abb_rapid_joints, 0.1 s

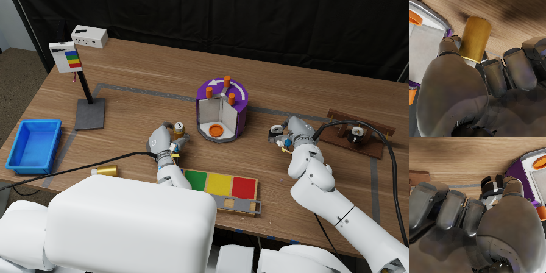R joints -48 -62 -29 -135 3 -59 -2, 546 -202 145, 32 47 -82, -82 57 0, 41, tips -23 -131 245, -21 -185 246, -3 -139 141, 17 -141 135, 35 -148 125. L joints 59 1 30 -94 28 46 41, 580 114 38, 65 -30 -69, 42 91 1, 38, tips -62 142 224, -62 192 226, -30 149 127, -9 151 124, 10 157 116. Camera -168 -104 1093, 58 10 -81, 17 -98 0
T_ROB_R: MoveAbsJ [-47.6,-62.1,-29.1,-135.4,3.3,-59.2,-1.6], vmax, fine, tool0;
T_ROB_R: g_MoveTo 40.8;
T_ROB_R: Set_thumb [-23.3,-131.2,245.2];
T_ROB_R: Set_index [-20.6,-184.9,245.8];
T_ROB_R: Set_middle [-3.2,-139.2,141.4];
T_ROB_R: Set_ring [16.9,-140.9,134.9];
T_ROB_R: Set_little [34.9,-147.6,124.7];
T_ROB_L: MoveAbsJ [58.6,1.2,30.2,-94.3,27.7,46.0,41.2], vmax, fine, tool0;
T_ROB_L: g_MoveTo 38.2;
T_ROB_L: Set_thumb [-62.0,141.7,223.9];
T_ROB_L: Set_index [-61.6,191.5,225.6];
T_ROB_L: Set_middle [-30.0,149.4,127.3];
T_ROB_L: Set_ring [-9.1,151.4,124.2];
T_ROB_L: Set_little [10.4,157.1,116.0];

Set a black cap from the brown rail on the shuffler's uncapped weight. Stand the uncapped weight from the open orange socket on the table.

T_ROB_R: MoveAbsJ [-41.1,-59.0,-36.2,-135.9,-0.1,-61.7,0.8], vmax, fine, tool0;
T_ROB_R: g_MoveTo 0.0;
T_ROB_L: MoveAbsJ [58.6,1.2,30.2,-94.3,27.7,45.9,41.2], vmax, fine, tool0;
T_ROB_L: g_MoveTo 0.0;
T_ROB_L: Set_index [-61.6,191.4,225.5];
